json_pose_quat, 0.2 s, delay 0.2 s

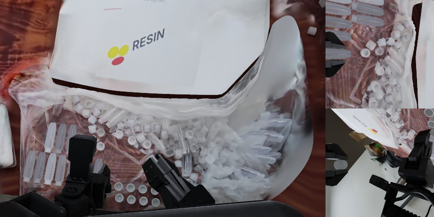R 234 13 196, 82 57 0, -37 53 77, 19. L 252 147 20, 46 -10 -88, -19 -98 1, 21. Camera 151 6 915, 26 -2 -97, -7 -100 0
{"right": {"position": [0.234, 0.013, 0.196], "rotation": [0.521, 0.094, 0.702, 0.477], "gripper": 0.019}, "left": {"position": [0.252, 0.147, 0.020], "rotation": [0.026, 0.966, -0.093, 0.240], "gripper": 0.021}}

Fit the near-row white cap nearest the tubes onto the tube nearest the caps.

{"right": {"gripper": 0.006}, "left": {"position": [0.252, 0.145, 0.020], "rotation": [0.022, 0.966, -0.094, 0.240], "gripper": 0.009}}
